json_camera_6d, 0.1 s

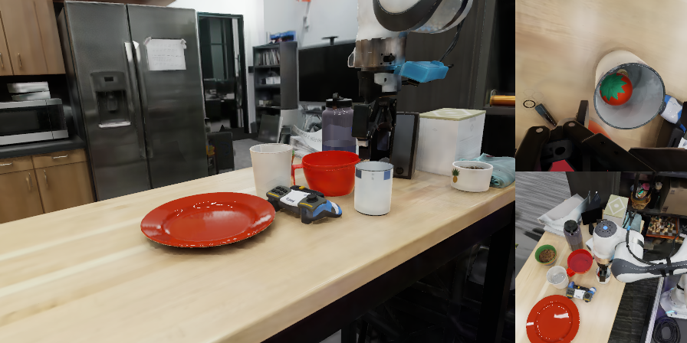R 231 -33 682, 5 96 27, -65 24 -72, 87. Camera 288, -5 -96 -28
{"arm": {"position": [0.231, -0.033, 0.682], "rotation": [0.757, 0.145, -0.637, -0.651, 0.239, -0.720], "gripper": 0.087}}

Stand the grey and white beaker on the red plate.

{"arm": {"position": [0.233, -0.007, 0.690], "rotation": [0.757, 0.148, -0.636, -0.651, 0.242, -0.719], "gripper": 0.087}}
